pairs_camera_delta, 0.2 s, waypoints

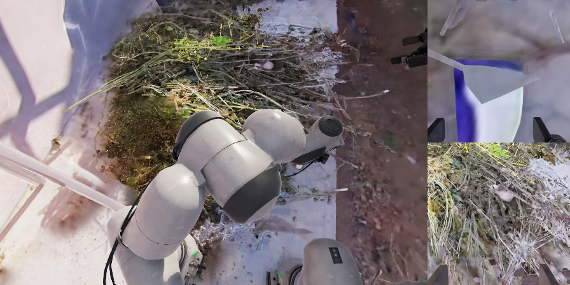R 553 -274 629, -50 -11 86, 63 -73 28, 89. L 410 59 928, 21 30 93, 81 48 -34, 89. Camera 923, -11 -44 -89

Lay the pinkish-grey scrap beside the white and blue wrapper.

R: position x=+0 y=+0 z=+0 | L: position x=-3 y=-13 z=-27 rotation rx=-0.1 ry=+0.1 rz=+0.4 grip=+1
